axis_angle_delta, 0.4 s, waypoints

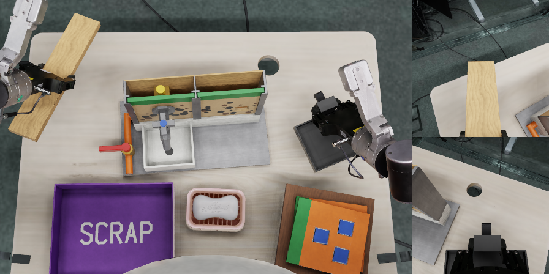R 442 -242 141, 63 26 -73, 38 -93 0, 38. L 510 289 162, 47 -19 -86, -38 -93 0, 55. Camera 145 -1 1092, 25 0 -97, -1 -100 0

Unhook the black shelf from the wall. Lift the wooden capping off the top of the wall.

right position: 0.9 -0.8 -4.1; rotation: 0.05 -0.07 1.00 4.1; gripper: 2.5
left position: 0.5 1.7 -6.1; rotation: -0.98 0.08 -0.20 0.3; gripper: 4.3
